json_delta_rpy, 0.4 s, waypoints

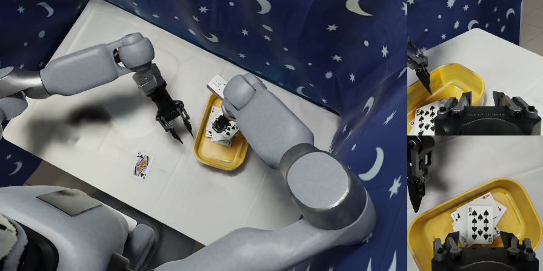R 455 -165 105, 2 9 -100, 96 -28 -1, 69. L 352 -83 105, -39 -72 -57, -81 57 -16, 36. Camera 192 -219 1152, 18 9 -98, 45 -89 0

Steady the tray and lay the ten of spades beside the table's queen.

{"right": {"position": {"x": 0.2, "y": -1.5, "z": -0.1}, "rotation": {"roll": -0.1, "pitch": -0.1, "yaw": -0.2}, "grip": 0.67}, "left": {"position": {"x": -1.8, "y": -3.4, "z": -7.5}, "rotation": {"roll": 0.3, "pitch": 0.2, "yaw": -0.2}, "grip": 0.30}}
